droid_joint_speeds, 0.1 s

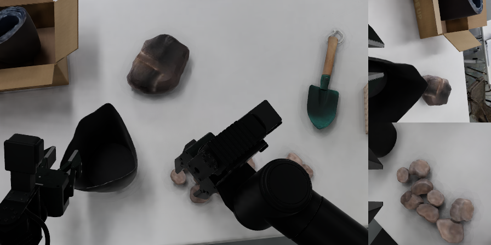R joints -36 -17 53 -92 -136 -15 -86, 418 15 106, -3 27 -96, -79 -59 -14, 44. L joints 3 33 0 -128 56 65 25, 450 234 155, 70 -18 -69, -20 -98 5, 34. Camera 217 37 1031, 31 -1 -95, -4 -100 0

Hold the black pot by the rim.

[-0.08, 0.17, -0.01, 0.35, -0.21, -0.05, 0.11, 0.58, 0.05, 0.02, -0.06, 0.05, -0.10, -0.13, -0.07, 0.69]
